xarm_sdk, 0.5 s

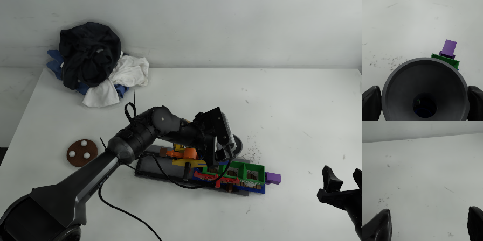R 234 -325 262, 90 -12 -42, -13 -99 1, 56. L 332 -90 219, 14 -77 -62, -99 -16 -1, 65. Camera 18 25 774, 57 0 -82, 0 -100 0
right.set_servo_cartesian([234.5, -324.9, 261.7, 178.0, -65.4, -5.5])
right.set_gripper_position(477)
left.set_servo_cartesian([332.5, -90.4, 218.8, -178.7, -51.6, -81.8])
left.set_gripper_position(553)

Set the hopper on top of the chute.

right.set_servo_cartesian([234.5, -325.0, 261.7, 178.0, -65.4, -5.6])
right.set_gripper_position(486)
left.set_servo_cartesian([335.3, -83.9, 223.1, -178.2, -50.3, -82.1])
left.set_gripper_position(461)
